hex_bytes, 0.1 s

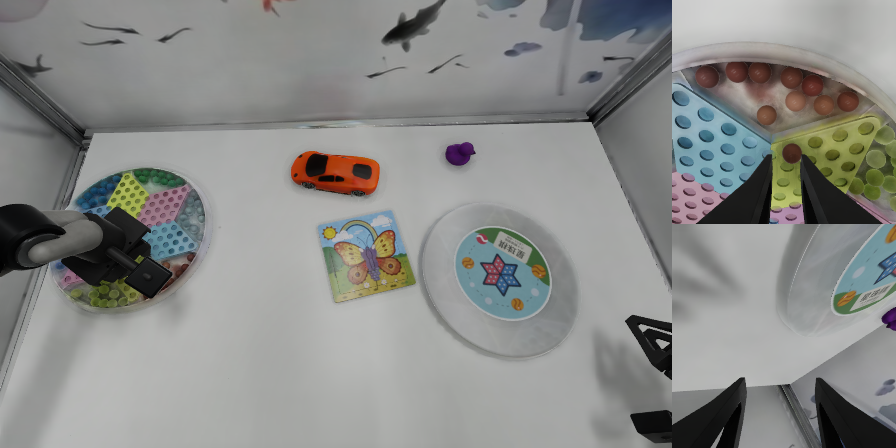R 455 466 33, -8 72 69, -80 -46 38, 43. L -320 506 146, -1 100 2, -54 1 -84, 17. Camera 551, 1 92 39, 100 -1 0

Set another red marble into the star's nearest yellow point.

8008008008008008007F48197F17F98077D48B7CE1
